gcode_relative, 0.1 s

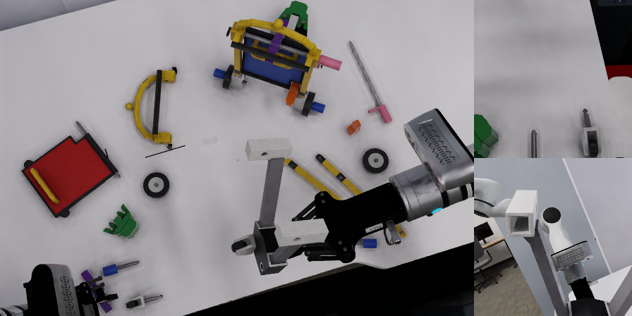R 226 -37 265, -8 98 -20, 91 -1 -41, 14. L 225 235 49, 0 -50 -87, -100 -1 0, 30. Camera 163 50 978, 25 -7 -97, -27 -96 0

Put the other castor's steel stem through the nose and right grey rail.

T1 G91 G1 X0.0 Y0.0 Z0.0 A0.0 B0.0 C0.0 S0.0
T2 G91 G1 X-0.2 Y-5.1 Z-4.2 A0.0 B0.0 C0.0 S31.6
